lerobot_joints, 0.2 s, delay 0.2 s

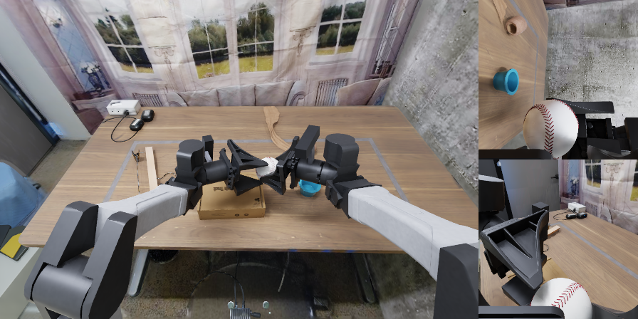R joints 10 100 65 16 -49 -14, 442 -53 184, 49 84 -21, 86 -51 -1, 69. L joints -15 111 68 30 51 -79, 419 -26 201, 39 -91 -14, 5 -13 99, 74. Camera 38 18 670, 68 2 -73, 1 -100 -2
{"right_j1.pos": 9.6, "right_j2.pos": 99.5, "right_j3.pos": 64.5, "right_j4.pos": 16.0, "right_j5.pos": -48.6, "right_j6.pos": -13.7, "right_grip.pos": 94, "left_j1.pos": -14.9, "left_j2.pos": 110.7, "left_j3.pos": 67.9, "left_j4.pos": 29.7, "left_j5.pos": 51.2, "left_j6.pos": -79.5, "left_grip.pos": 100}

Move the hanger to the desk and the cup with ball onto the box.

{"right_j1.pos": 9.5, "right_j2.pos": 99.5, "right_j3.pos": 64.7, "right_j4.pos": 15.8, "right_j5.pos": -48.5, "right_j6.pos": -13.6, "right_grip.pos": 80, "left_j1.pos": -16.9, "left_j2.pos": 115.6, "left_j3.pos": 72.1, "left_j4.pos": 30.9, "left_j5.pos": 47.8, "left_j6.pos": -80.9, "left_grip.pos": 99}
